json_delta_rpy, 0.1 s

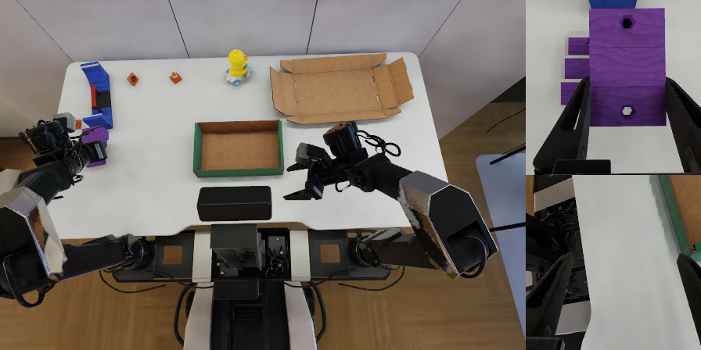R 164 -109 107, -4 80 -60, 94 -18 -29, 84. L 277 423 93, 63 15 -76, 21 -98 -2, 54. Camera -48 -36 820, 31 0 -95, -1 -100 0

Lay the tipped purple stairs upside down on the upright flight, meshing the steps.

{"right": {"position": {"x": -2.9, "y": -2.5, "z": -2.3}, "rotation": {"roll": -0.2, "pitch": -0.4, "yaw": 0.3}}, "left": {"grip": 0.14}}
